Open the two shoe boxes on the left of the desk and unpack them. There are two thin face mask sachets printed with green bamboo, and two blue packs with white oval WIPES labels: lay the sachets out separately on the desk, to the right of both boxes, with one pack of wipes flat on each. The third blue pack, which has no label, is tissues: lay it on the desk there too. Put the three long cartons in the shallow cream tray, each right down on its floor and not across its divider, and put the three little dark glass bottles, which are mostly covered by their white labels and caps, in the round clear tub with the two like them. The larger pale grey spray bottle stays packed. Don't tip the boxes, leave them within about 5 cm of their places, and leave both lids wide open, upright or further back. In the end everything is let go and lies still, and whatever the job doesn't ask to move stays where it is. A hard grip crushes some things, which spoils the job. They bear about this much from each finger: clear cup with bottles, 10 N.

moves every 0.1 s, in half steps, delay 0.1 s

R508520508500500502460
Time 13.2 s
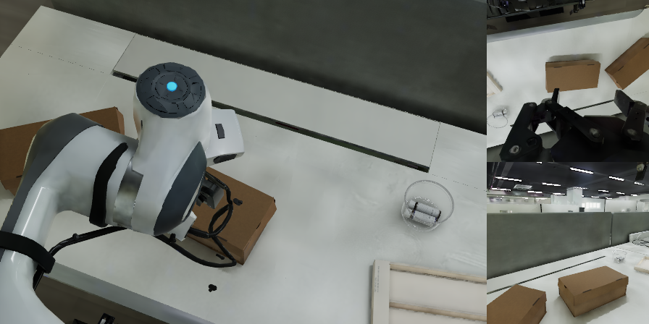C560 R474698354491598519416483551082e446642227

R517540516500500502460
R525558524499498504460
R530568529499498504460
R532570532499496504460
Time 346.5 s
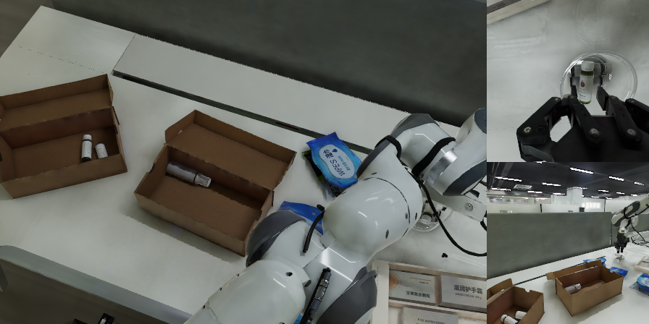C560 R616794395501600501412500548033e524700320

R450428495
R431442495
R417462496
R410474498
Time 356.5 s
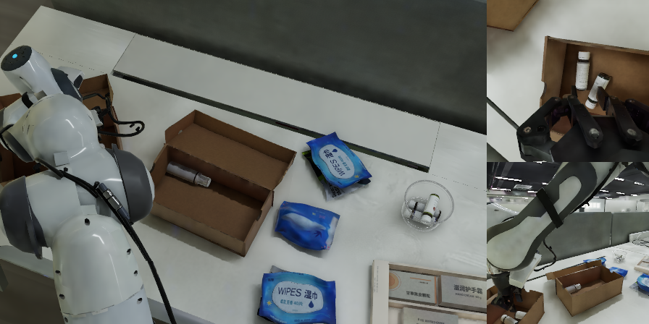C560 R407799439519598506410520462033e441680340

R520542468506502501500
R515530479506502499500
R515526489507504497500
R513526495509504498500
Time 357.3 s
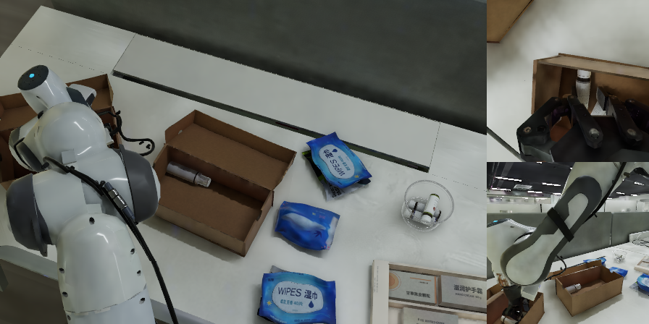C560 R409808435517598505409518462033e442681341

R512520501509502496500
R511522505509502496500
R511520505509502498500
R509514504509502498500
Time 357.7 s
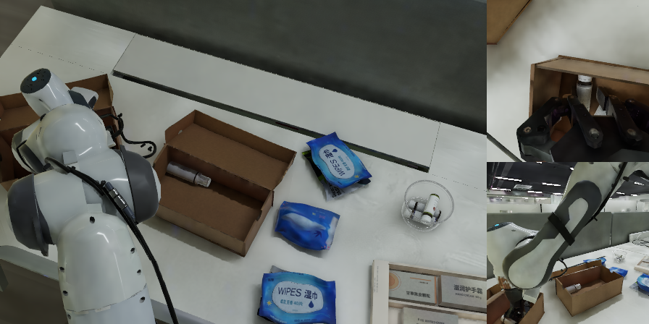C560 R410811434517598505409518462033e442682341

R507508506509502498500
R507504506509502498500
R507502506509502496500
R507502504509502496500
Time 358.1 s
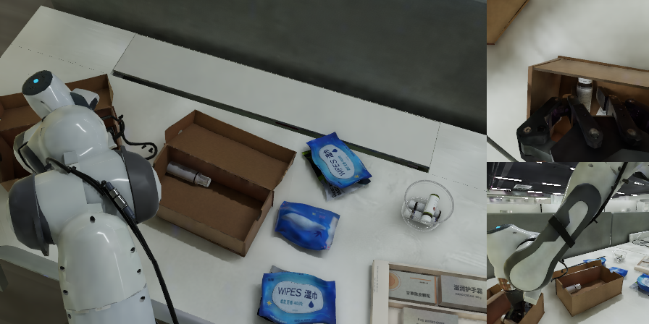C560 R410811435517598506409518462033e442683341

R506504501507502497500
R505502497
R505502495
R506502493
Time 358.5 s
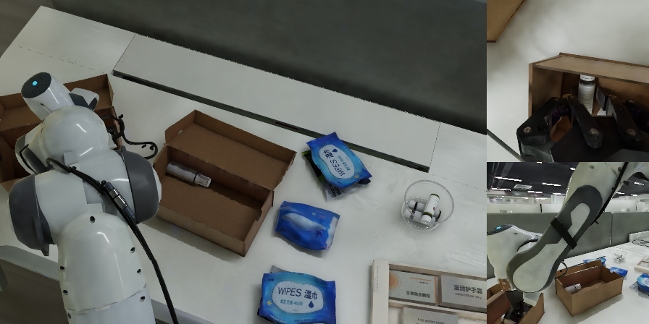C560 R410811436518598508409520464033e442683341

R506502493
R506502493
R504502493
R504502493498500498467
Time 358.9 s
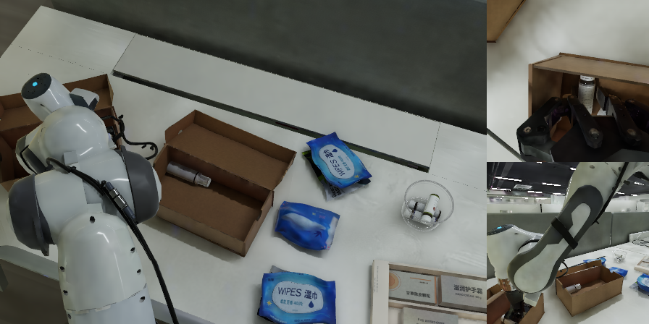C560 R410811436518598509409520464033e442683341

R504502493498500498467
R506502493498500498470
R506502493498500498476
R506502493498500498476
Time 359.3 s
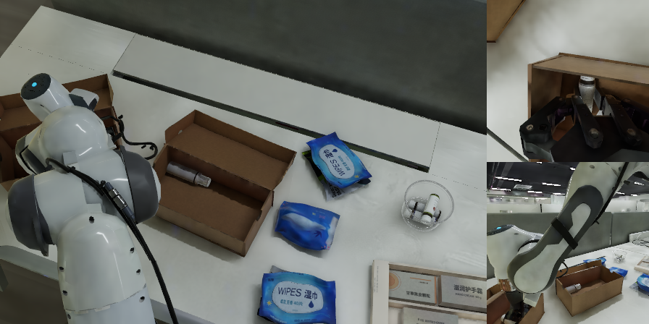C560 R410811436518598509409520464023e442682341

R506502493498500498476
R506502493
R506502493
R506502493
R506502493
R506502493
R506502493
R506502493
R506502493
R506502493
R506502493
R506502493
R506502493
R502478490
R497456487
R493432486
R489408485
R487394485
R488390479
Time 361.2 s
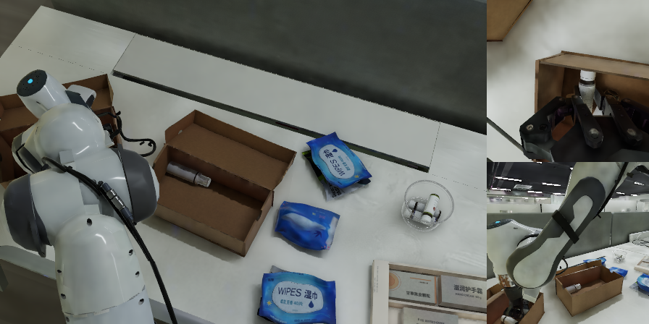C560 R409804436519598511409521464023e442678339

R493394476
R500398471494502501490
R520412466493502503490
R536424459491502502490
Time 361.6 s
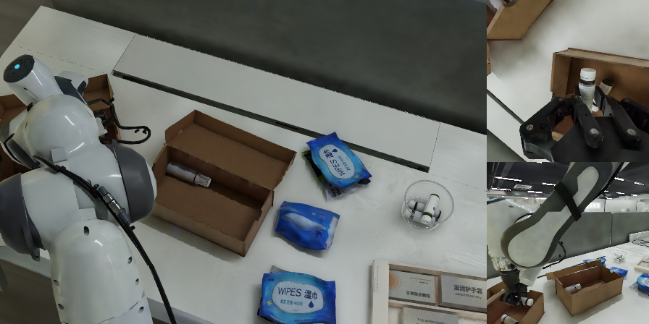C560 R410792436520597512410524464023e443670335

R555442455491500504490
R566456451491500504490
R568466452490498506490
R565470455492496506490
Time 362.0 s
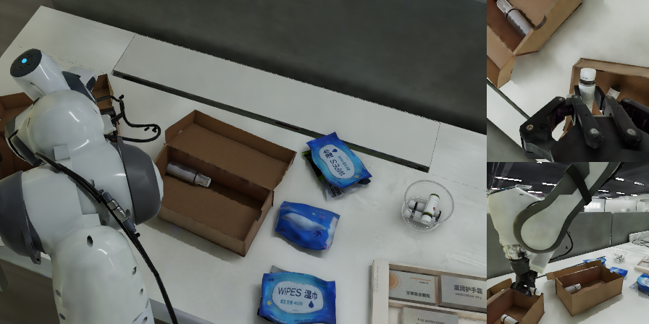C560 R418787433522597510409524466023e446664332

R563472457494494507490
R561470458496494507490
R562470461496494507490
R564468463496494507490
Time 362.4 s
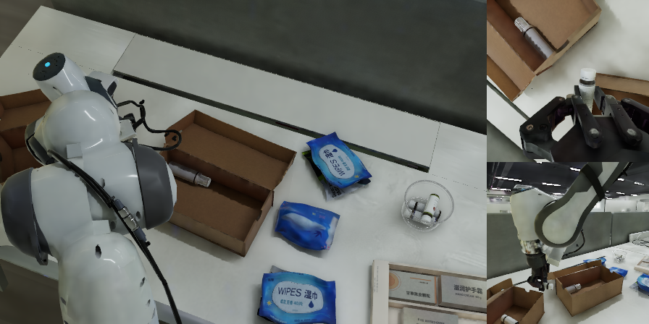C560 R431786427522597509409523466023e452658329

R567468466497494505490
R567468468497494505490
R566470470499494506490
R566470472499494506490
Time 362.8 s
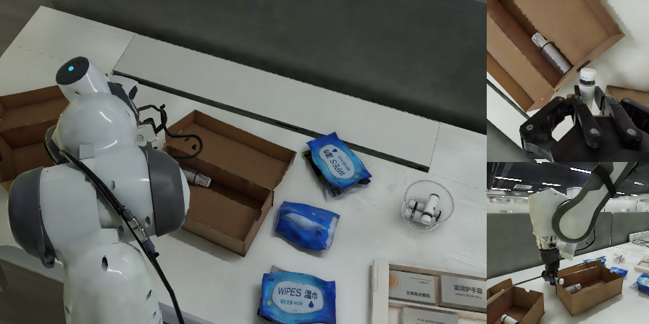C560 R443785424522597508409523466023e457654325

R565470474499494506490
R567468476499494506490
R566468478498498508490
R566470480498500508490
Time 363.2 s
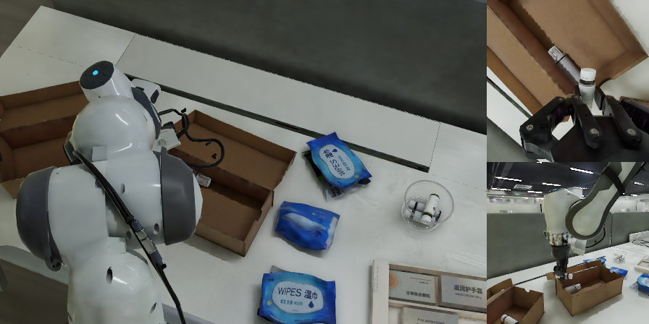C560 R455784420521597508409523467023e461651323

R566470482498508510490
R565470484500512510490
R565470486499516512490
R565470486501518513490
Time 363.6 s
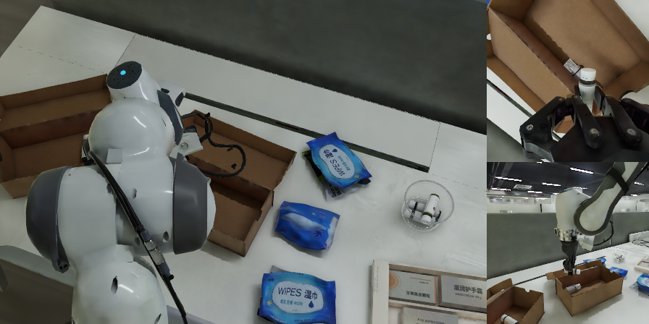C560 R467783418520598506406521474023e465649320

R565472486501518513490
R564472488501518513490
R564472490501518513490
R563472492502518511490
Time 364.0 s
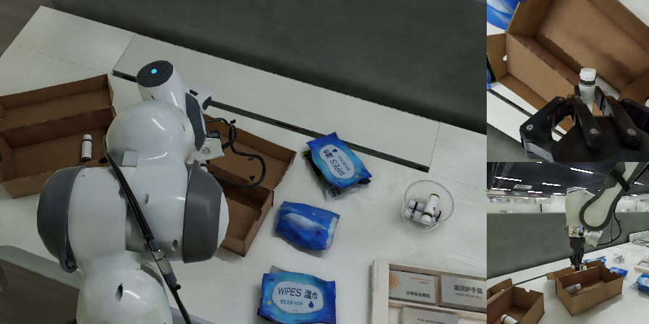C560 R479782415517598504402518487023e469647318

R563472492502516511490
R563472494502516511490
R563474494501516513490
R563474494501516513490
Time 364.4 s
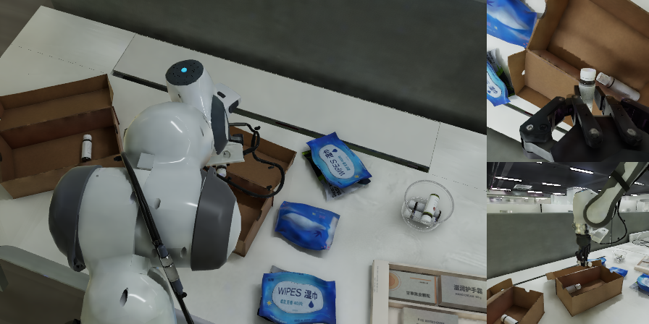C560 R491780413515599503401515499023e472647317

R564472496501516513490
R564472498502516511490
R564472500502514511490
R563472502501514513490
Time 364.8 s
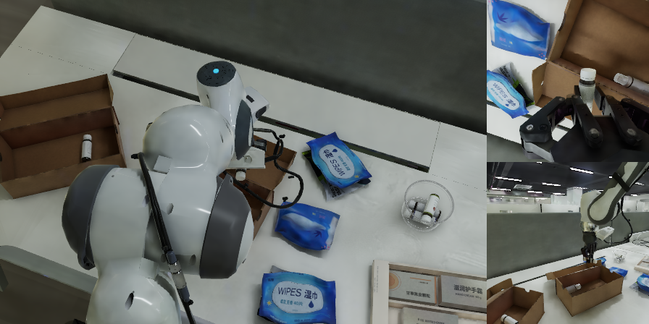C560 R503780411513599502401513511023e476646316

R565470504501514513490
R566470507499516512490
R566472507499516512490
R566474509499516512490
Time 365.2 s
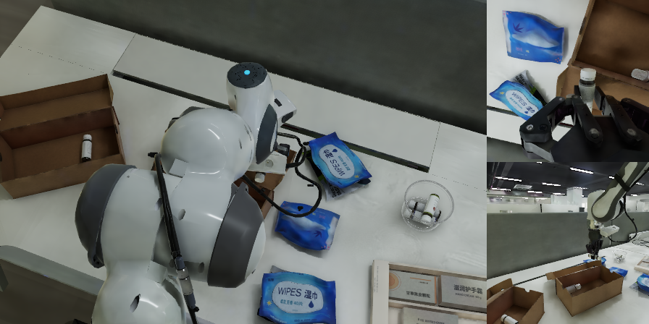C560 R515778409511599502403510522023e480646315

R565478511499516514490
R565480511499514514490
R567484513499514514490
R566486515499514514490
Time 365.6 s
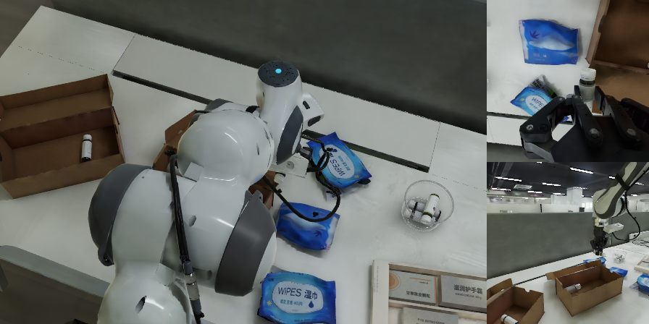C560 R526776407508600501406507533023e483647314

R566490515499516514490
R568492517501516515490
R568494517501516515490
R568496515501516515490
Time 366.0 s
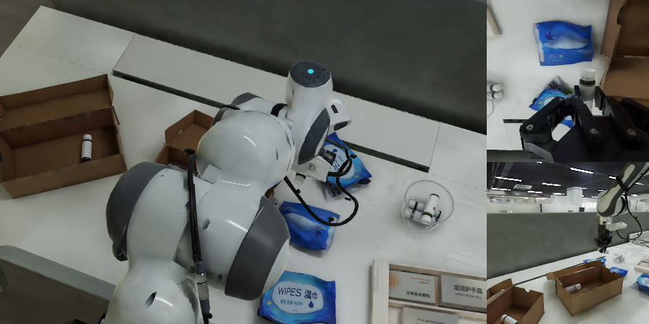C560 R538775405506600501410505544023e487649315

R568498515501508515490
R568500517501502513490
R568502517502496511490
R566504517502494511490
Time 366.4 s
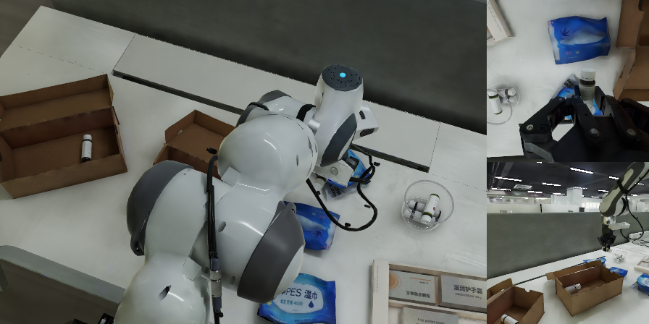C560 R550776403505600500413504550023e492652316

R566506517502494511490
R566508515502492511490
R568510515502492511490
R568512515502492511490
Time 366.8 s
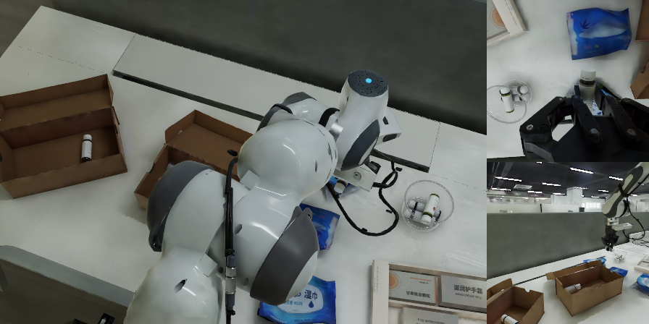C560 R561778400505600499414504550023e497656317

R570512518504492511490
R570512518504492511490
R570512518504494511490
R570512518504494509490
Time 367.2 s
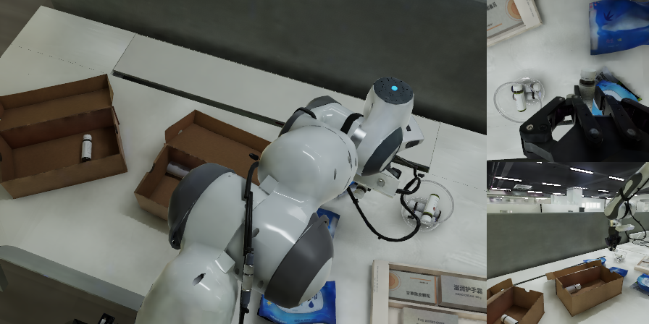C560 R573781398504600499414504550023e503661318

R570514518504492509490
R570514518504492509490
R570514518504492511490
R572514518504492511490
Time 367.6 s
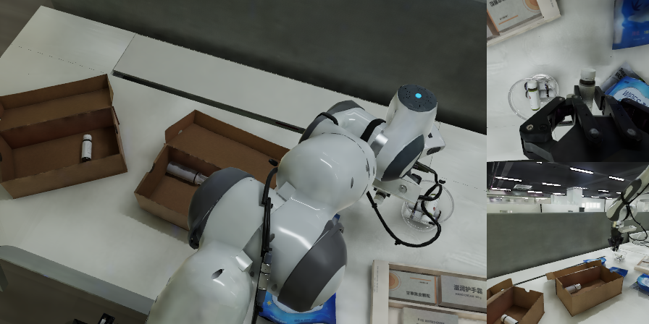C560 R584785396505600498414505550023e508667319

R572512518506492512490
R574514519506492510490
R569512520506492510490
R561510520506494510490
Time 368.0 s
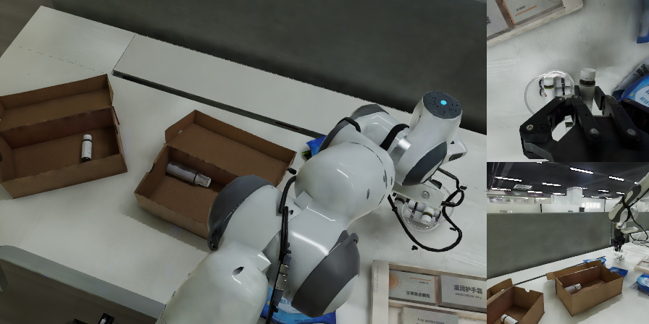C560 R596787394504600498414505550023e513674319

R550508524506494510490
R531502525506492510490
R524500528506492510490
R519498527508492510490
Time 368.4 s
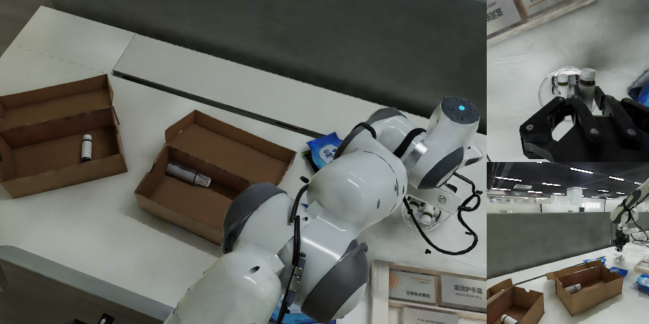C560 R603790393504600498414505550023e517680320

R519496525508492510490
R518496520508492510490
R518496520506492510490
R516496520506492510490
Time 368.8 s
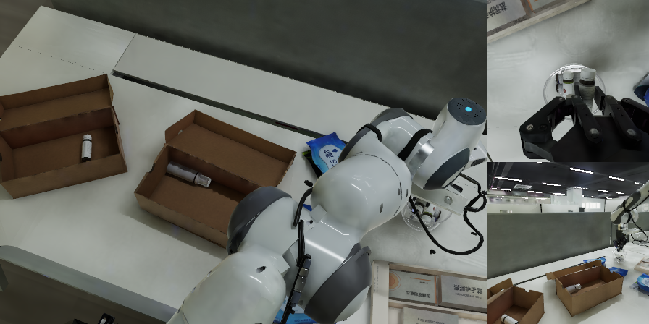C560 R606790393505600498414505550023e519683320

R516496522506492510490
R510496521506494510490
R505494522508494510490
R499492522508492510490
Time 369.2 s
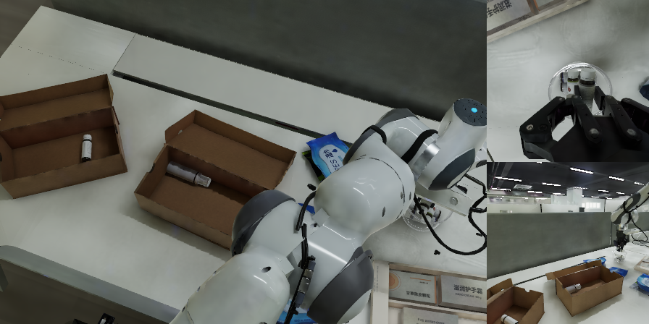C560 R608791393504600498414505550023e520685320

R497490522508492510490
R495490521506492510490
R495490521506492510490
R498490520506494508490
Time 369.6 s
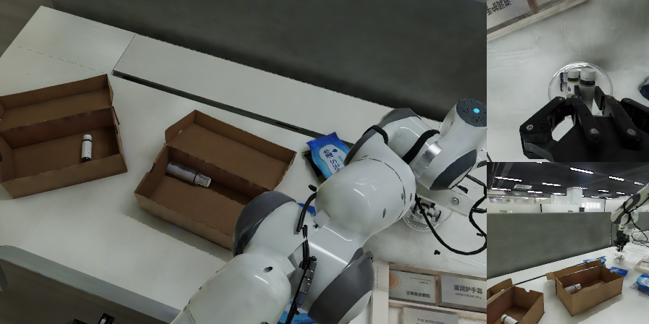C560 R608791393502600498413503549023e520687320

R502490517505496505490
R503492513
R503494507
R501498504
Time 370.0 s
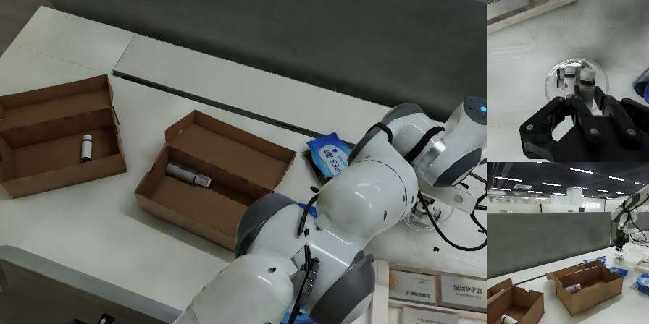C560 R608790395500600500412500547023e521689320

hold
hold
hold
hold
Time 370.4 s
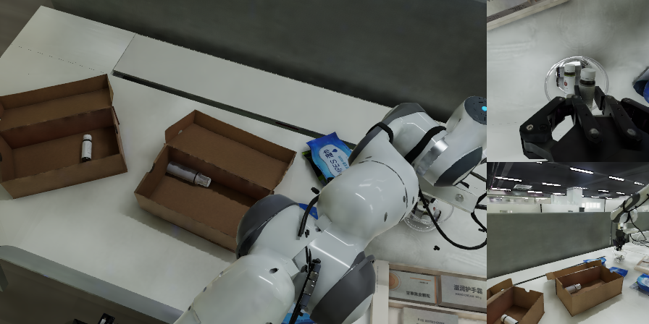C560 R608790396500600501412499547023e521689320

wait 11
R498504498
R498510498
R498516498
R498522498
R498526498
R500528500
R502528500
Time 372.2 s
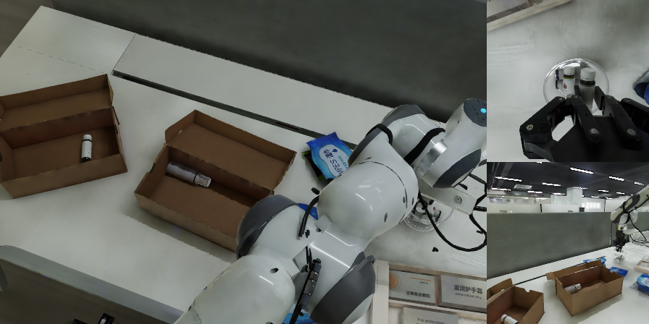C560 R607792395499600500412499547023e522690320

R503528503
R505526505
R507526506
R508528508
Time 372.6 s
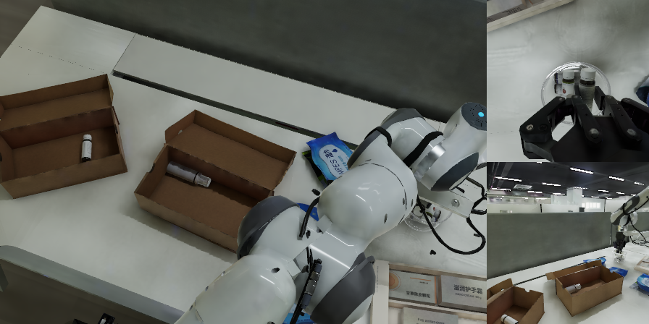C560 R607795394498600499412499547023e522691320

R508530508
R508530508
R508530508
R510522510503500495490
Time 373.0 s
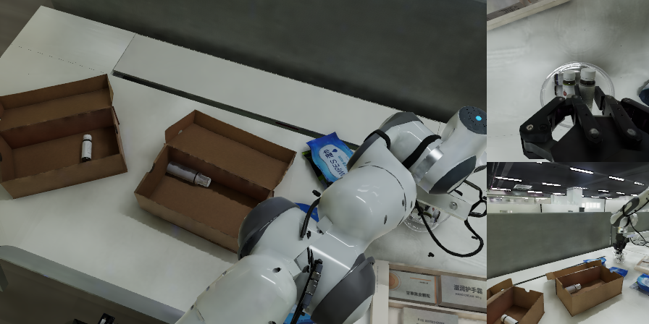C560 R606798394498600499412499547023e522692320

R510516510503500495490
R510512510
R510508510
R510508510
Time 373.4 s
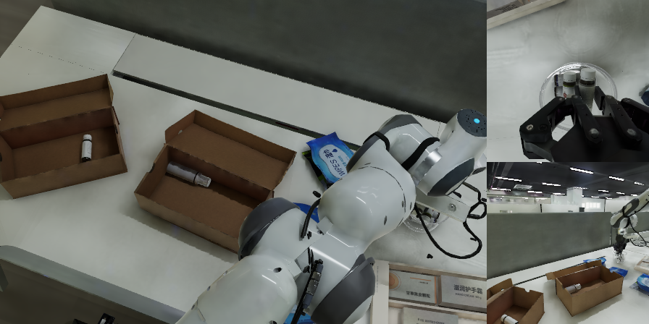C560 R606799394498600499412499547023e522693321

R510508510
R508508508
R505506505
R503504505
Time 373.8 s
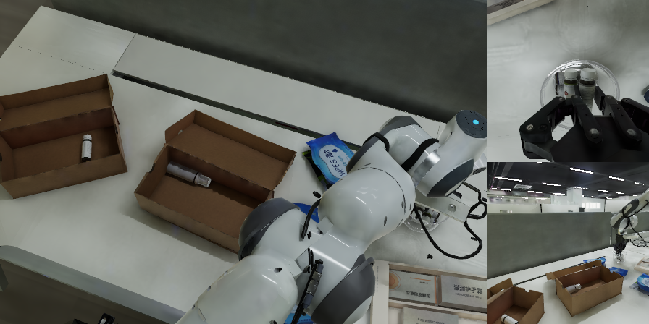C560 R607800395500600500412500547023e522694321

hold
hold
hold
hold
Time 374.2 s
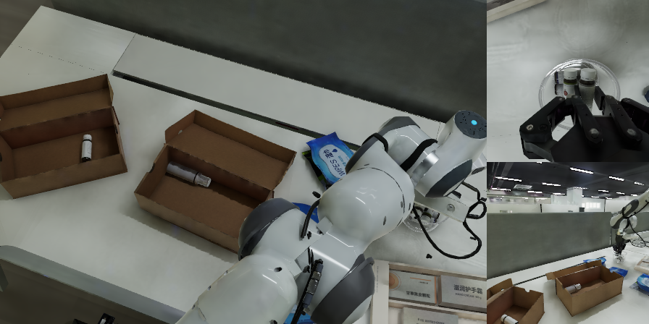C560 R607800395500600501412500547023e522694321

hold
hold
hold
hold
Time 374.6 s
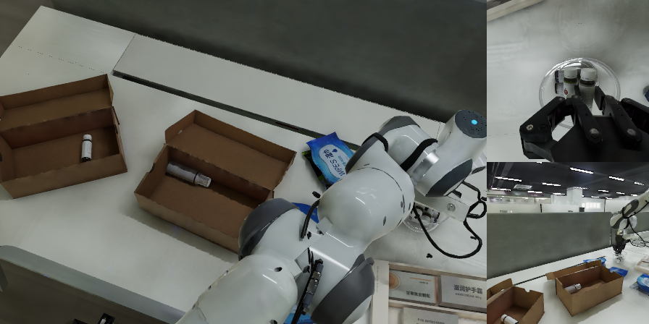C560 R608800396500600501412500547023e522694321

R500498498500500500514
R500498498500500500509
R500498498500500500509
hold
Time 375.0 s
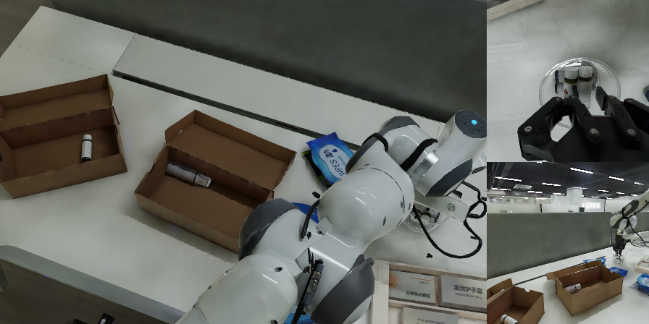C560 R608800396500600501412500547032e522694321

R499500496
R499500496
R499500496
R499500496
